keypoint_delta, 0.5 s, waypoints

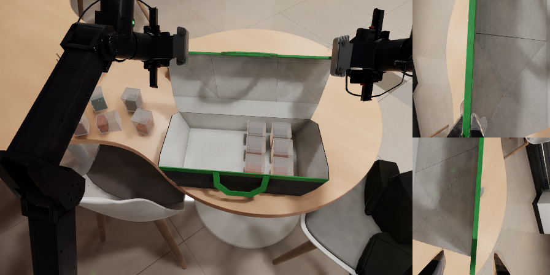R 282 412 493, -42 59 69, 6 -74 67, 36. L -94 437 565, 56 59 57, -7 73 -68, 5. Camera 704, -3 82 57, 100 4 0

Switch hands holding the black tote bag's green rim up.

R482524535501497503500506496 L500499501501498501500505495
